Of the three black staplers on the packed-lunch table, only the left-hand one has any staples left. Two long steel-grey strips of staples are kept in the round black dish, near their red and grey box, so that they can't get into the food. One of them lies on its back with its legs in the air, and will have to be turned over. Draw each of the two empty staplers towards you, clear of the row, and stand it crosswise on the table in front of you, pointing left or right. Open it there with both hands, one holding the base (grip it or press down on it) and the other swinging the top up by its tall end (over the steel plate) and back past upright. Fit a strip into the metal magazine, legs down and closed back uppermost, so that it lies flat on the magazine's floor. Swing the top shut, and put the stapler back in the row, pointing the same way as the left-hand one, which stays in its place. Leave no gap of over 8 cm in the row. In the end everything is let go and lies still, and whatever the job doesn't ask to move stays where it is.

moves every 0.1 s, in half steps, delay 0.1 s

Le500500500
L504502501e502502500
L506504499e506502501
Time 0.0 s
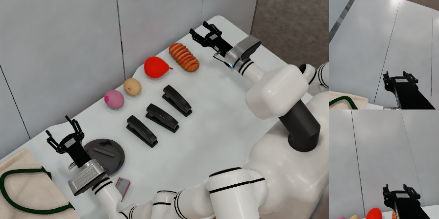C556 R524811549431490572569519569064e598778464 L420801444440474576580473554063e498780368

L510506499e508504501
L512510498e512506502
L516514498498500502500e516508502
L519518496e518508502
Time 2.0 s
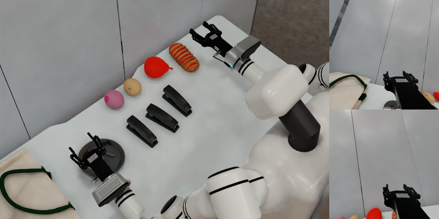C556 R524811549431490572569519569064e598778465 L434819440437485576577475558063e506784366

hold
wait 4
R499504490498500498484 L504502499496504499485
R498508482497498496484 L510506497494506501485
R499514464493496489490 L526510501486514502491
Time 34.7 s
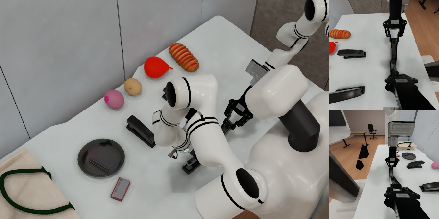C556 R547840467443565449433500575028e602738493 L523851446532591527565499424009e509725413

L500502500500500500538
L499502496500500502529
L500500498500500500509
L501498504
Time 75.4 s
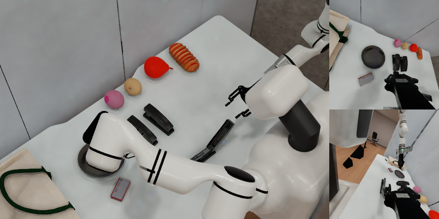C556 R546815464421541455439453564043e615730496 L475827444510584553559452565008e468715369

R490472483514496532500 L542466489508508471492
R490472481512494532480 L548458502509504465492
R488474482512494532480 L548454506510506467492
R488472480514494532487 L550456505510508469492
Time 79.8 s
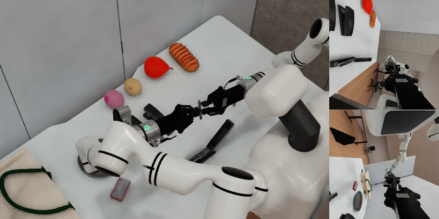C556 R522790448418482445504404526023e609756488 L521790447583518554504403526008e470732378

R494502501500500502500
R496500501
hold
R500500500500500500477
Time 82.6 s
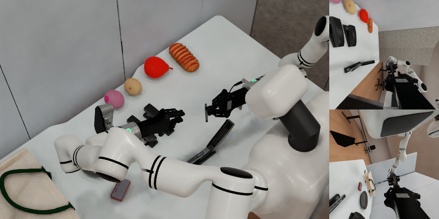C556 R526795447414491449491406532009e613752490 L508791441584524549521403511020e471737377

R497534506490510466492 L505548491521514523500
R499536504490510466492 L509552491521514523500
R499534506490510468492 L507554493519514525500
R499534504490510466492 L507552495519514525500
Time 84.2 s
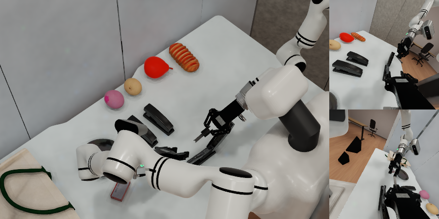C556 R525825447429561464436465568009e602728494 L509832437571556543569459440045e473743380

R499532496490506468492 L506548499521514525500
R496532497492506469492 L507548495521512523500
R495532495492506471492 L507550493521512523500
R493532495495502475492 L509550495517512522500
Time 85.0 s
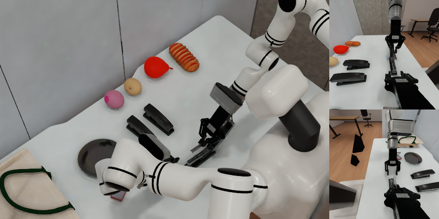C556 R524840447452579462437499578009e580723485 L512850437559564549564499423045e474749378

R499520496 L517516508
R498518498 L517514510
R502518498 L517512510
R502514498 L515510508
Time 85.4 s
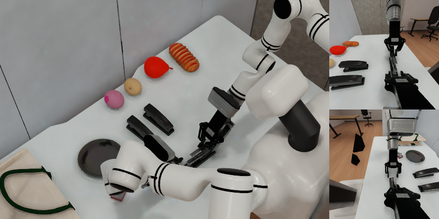C556 R524844446452579461436499577009e578727484 L514853439559565548563500423045e476752379

R500512500 L515508508
R500508500 L509504505
R500508498 L509506505
R500512500 L511508508
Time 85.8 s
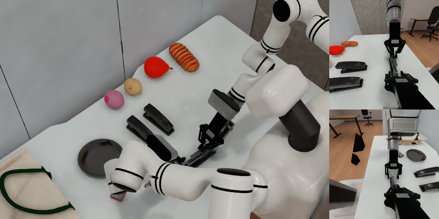C556 R524845446452579461436499577009e578729484 L515855440559565548563500423045e478753380

R500510500 L511506506
R500504498 L506502503
L504500501
L506500501
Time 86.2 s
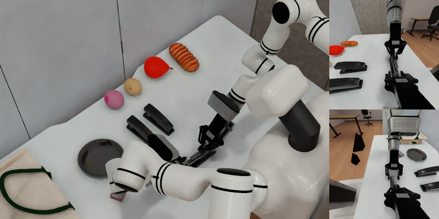C556 R524847446452579461436499577009e578730484 L516856441559565548564500423045e478754380

hold
hold
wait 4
R500502500 L502502502
R500506500 L503506504
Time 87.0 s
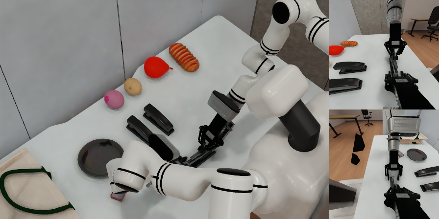C556 R524847446452579461436500577009e578730484 L517856441559564549564500423045e479755380

R498508502 L505508505500498500500
R498508500 L508510503
R500508500498498500492 L506510503
R500506500 L504506503
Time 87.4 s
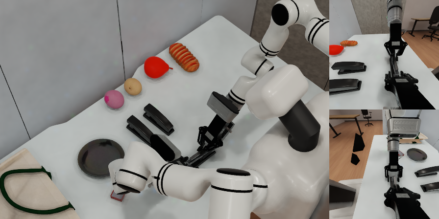C556 R524848446453579461436500577009e577731483 L518857442559564549564500424045e480756381

R498504498 L502504500
hold
hold
L500502498500500502460
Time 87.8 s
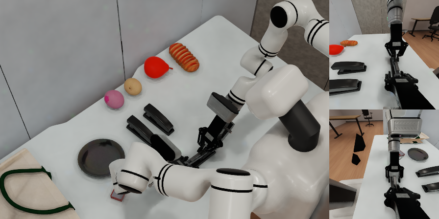C556 R524849446453579460436500577009e577732483 L518858443559564549565500424045e480757381

L500502498500500502460
L498498500500500500469
L496498501500500500470
L500500500500500500470
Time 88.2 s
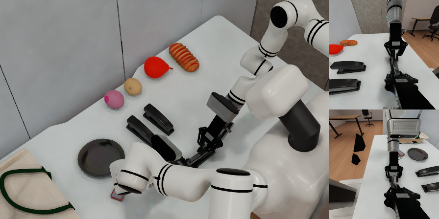C556 R524849446453579460436500577009e577732483 L518858442558564549565500424031e480757381

hold
hold
hold
hold
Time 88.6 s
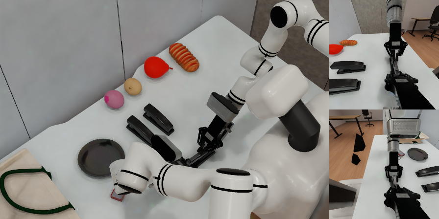C556 R524849446453579460436500577009e577732483 L518858442558565549564500424031e480757381

hold
R500504500502498500492
R500506500502496498492
R500506500
R498502498
R498502498
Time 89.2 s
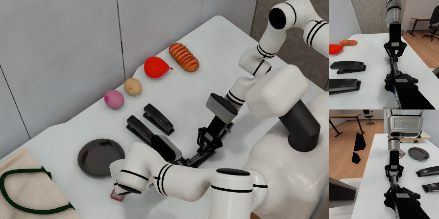C556 R524850446454579460434500575009e576733482 L518858442558565549564500424031e480757381

R500504500
R500504500
R502504500
R500504500
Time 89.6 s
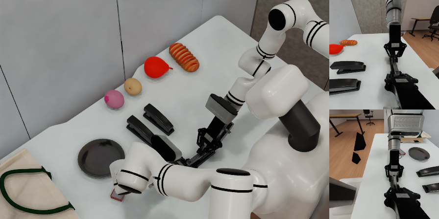C556 R524851446454579460434500575009e576733482 L518858442558565549564500424031e480757381

hold
hold
R502502498
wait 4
R502500500500500500514
R502500500500500500506
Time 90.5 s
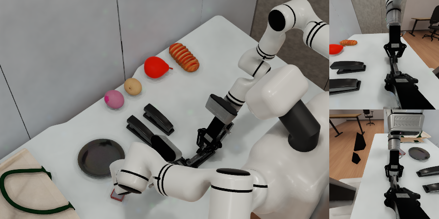C556 R524851446454579460434500575010e576734482 L518858442558565549565500424031e480757381

hold
hold
hold
hold
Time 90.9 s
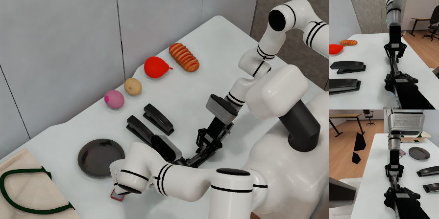C556 R524851446454579460434500575015e576733482 L518858442558565549564500424031e480757381

hold
R500490500
R500480500
R511462511498500502500
R519448527497500504500
R536440545497500508500
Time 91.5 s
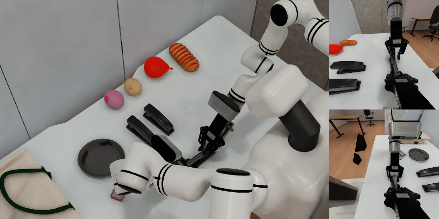C556 R527845448454579459434501575015e579728484 L518858442558565549564500424031e480757381

R548436553495500509500
R551444557495504507500
R544444550495504507500
R530460536497502506500
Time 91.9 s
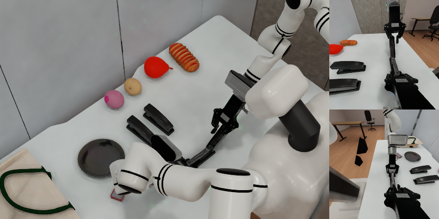C556 R537833457450574456434500575015e587721489 L518858442558565549565500424031e480757381

R517474526
R507486509
R501496504
hold
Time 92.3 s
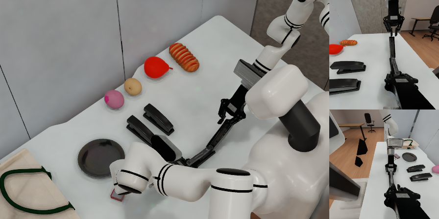C556 R540830460449574456435500576015e591718491 L518858442558565549565500424031e480757381

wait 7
R518496516496500503500
R536492533493500507500
R554502548495502505500
R554504548495502505500
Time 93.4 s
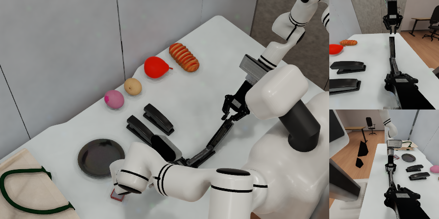C556 R545829465446570453434499575015e595721492 L518858442558565549565500424031e480757381

R556508548495500505500
R538530533
R522552515498502502500
R500562488
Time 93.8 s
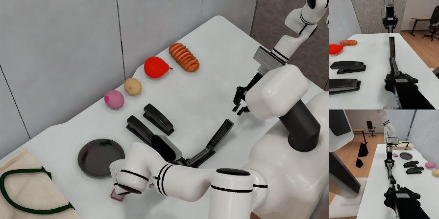C556 R553834473443567452434498575015e601730494 L518858442558565549565500424031e480757381

R485566476
R485540480
R483506478501500496500
R471482474503500494500
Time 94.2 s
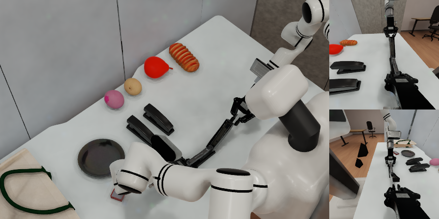C556 R551842469444568452435500576015e599735493 L518858442558565549565500424031e480757381

R460460470505500495500
R458452470507500493500
R452456467509500493500
R448464465509500493500
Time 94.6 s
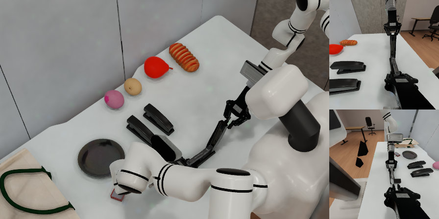C556 R542835462448572455435500576015e592724491 L518858442558565549565500424031e480757381

R449478459509500491500
R447486457509498491500
R448502453507498491500
R448512451507498491500
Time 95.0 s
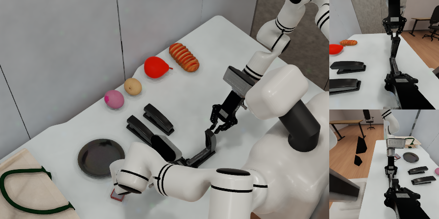C556 R530832453452578459435500576015e583716486 L518858442558565549565500424031e480757381

R456526450507498491500
R462532455507498491500
R479526473505500493500
R483524480505498495500
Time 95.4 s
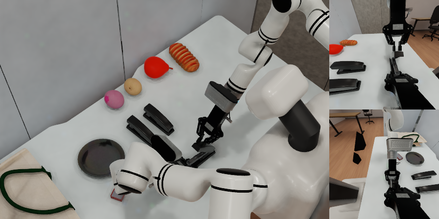C556 R523836446456581462435500576015e574717481 L518858442558565549565500424031e480757381

R484530484505500495500
R484528482505498495500
R488524484505498495500
R493516491
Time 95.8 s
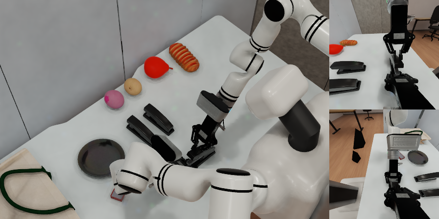C556 R519841442459584465434500575015e569720476 L518858442558565549565500424031e480757381

R497514492
R497514496503502496500
R497516496
R497512496
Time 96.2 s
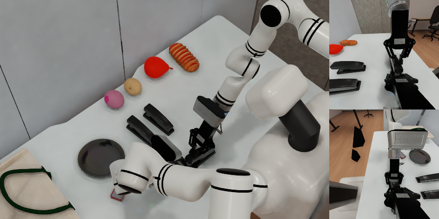C556 R518844441460585466435500576015e567722474 L518858442558565549565500424031e480757381

R499512496502500498500
R498514498
R498512498
R500508498502500498500e489504489
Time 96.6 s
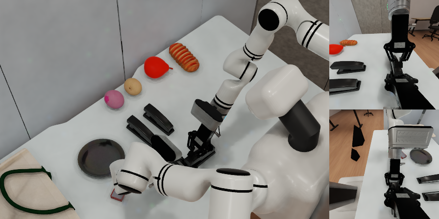C556 R517845440461586467435500576015e565723472 L518858442558565549565500424031e480757381

R502506498e491500489
hold
R504502499
R504502501
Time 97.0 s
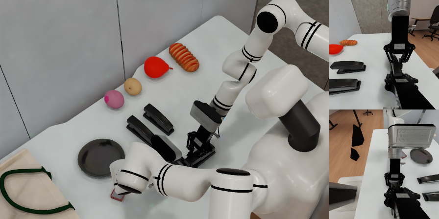C556 R516846440461586467435499576015e565723471 L518858442558565549565500424031e480757381

R504502501
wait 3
R506500503 L500500500500500500518
R507498505498498500500 L500500500500500500518
R513494510496500501500 L500500500500500500514
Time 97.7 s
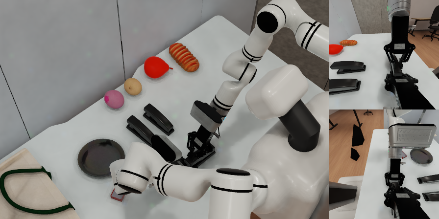C556 R518846440462586466434500575015e566724473 L518858442559564549564500424046e480757381

R514490518497500506500
R519492523490502511533 L487492490
R520496529486504516533 L478482481
R526504534485504518521 L469478478
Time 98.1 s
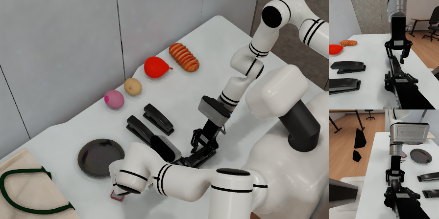C556 R522845443456581461433500574043e572727479 L517856440559564549564499424047e478755380

R528508536484504518505 L467476477
R524518531484502516500 L465476475
R519526525488502515500 L465478473
R513530510490500513500 L471482476
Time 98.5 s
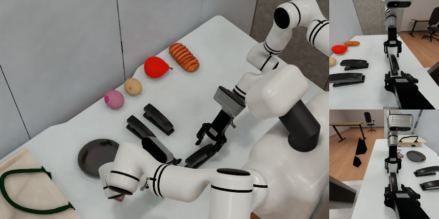C556 R527848450447571454434499575047e581738485 L511851436559564550565500424047e474750377

R510530503491500509500 L477486479
R504526501493500507500 L482490484
R502514498 L487496488
R502510498 L493498491
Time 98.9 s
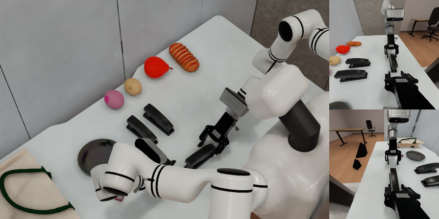C556 R529854450444567451434500575047e586748484 L507848434558564550565500424047e472747375

R500510502497500504500 L497498492
R501514504 L495500491
R502514502497500504500 L495500493
R500510500 L495500493
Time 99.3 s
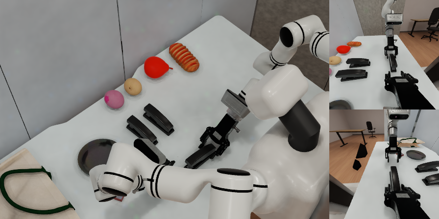C556 R529856451443565450434500575047e587752483 L507848433559564550565500424047e472747374

R500510500 L497500494
R498508500 L497502496
L499502496
L499502496
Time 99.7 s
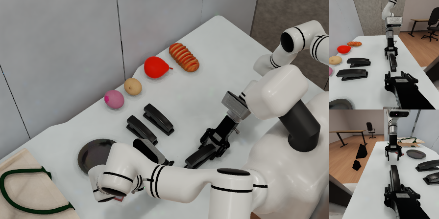C556 R529858451442565450434500575047e588755482 L506848433559564550565500424047e472746374

L499502496
L496502497
hold
hold
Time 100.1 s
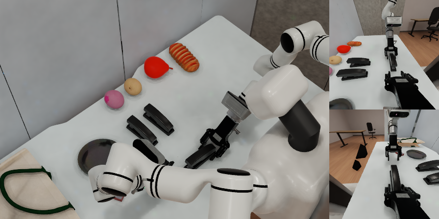C556 R529858451442565450434500575047e588755482 L506848432558564549564500424047e472746374

hold
R500498500498500500460
R500498500498500500460
R500500500500500500466
R500500500500500500469
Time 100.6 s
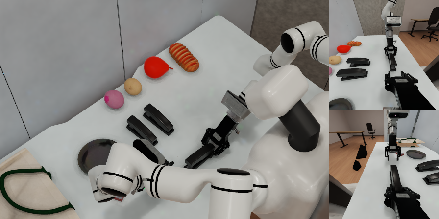C556 R529858451442564450434500575031e588755482 L506848432559564549564500424047e472746374

R500500500500500500469
R500500500500500500469
R500494500
R500488500
R502480516500512502490
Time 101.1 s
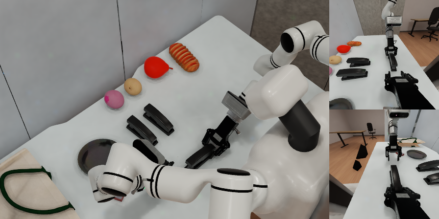C556 R530857450443565449434500575031e589753483 L506848432558564549564500424047e472746374

R504476531500522502490
R514484546498532498490
R513490554500538500490
R517494555500540500490
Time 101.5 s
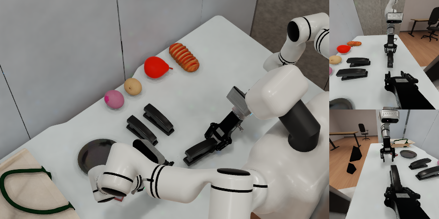C556 R531854457433564462450499586031e595750487 L506848432558564549565500424047e472746374

R519498553498540498490
R517500553498540498490
R515500552498540500490
R512502550498540500490
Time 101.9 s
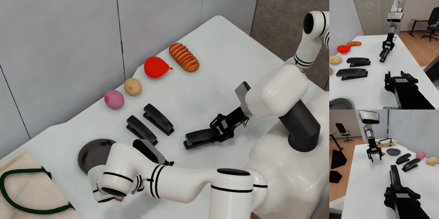C556 R533854467425564481475499597031e606750490 L506848432558564549565500424047e472746374

R510502548498540498490
R504500545498540498490
R498500544498540500490
R487500541496540499490
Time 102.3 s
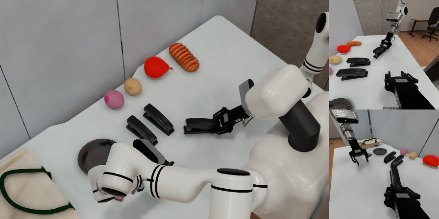C556 R533854477423564503502498600031e612752490 L506848432558564549565500424047e472746374

R477500535496540501490
R464498528498540502490
R458502525498540500490
R445498519498538502490
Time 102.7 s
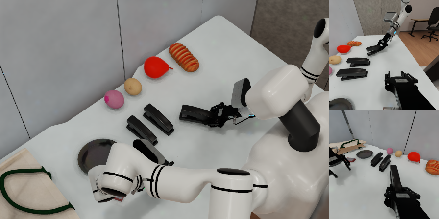C556 R529854484427565522528499596031e610756488 L506848432558564549565500424047e472746374

R439496518498536502490
R437498518498534502490
R444500515500530502490
R459500507500522502490
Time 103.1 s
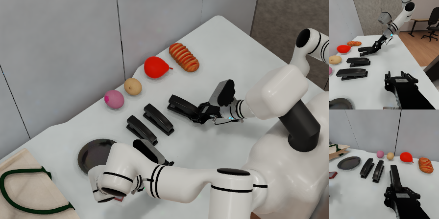C556 R516854490436565541554500584031e598762481 L506848432558564549565500424047e472746374

R467504504500516502490
R472506510502516500490
R475504509502514500490
R478504501500510500490
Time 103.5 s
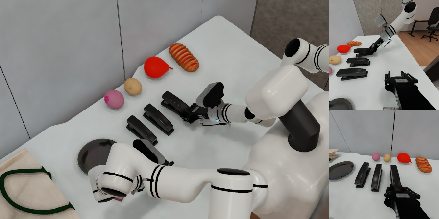C556 R512855492440565548563500578031e591765476 L506848432558564549565500424047e472746374

R481502504500508500490
R487500504
R494504503502504500490
R496510503
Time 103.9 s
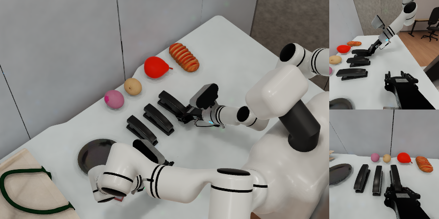C556 R509857492443565551567500575031e588766473 L506848432558564549565500424047e472746374

R494508501
R496506501
R500504502
R500504502
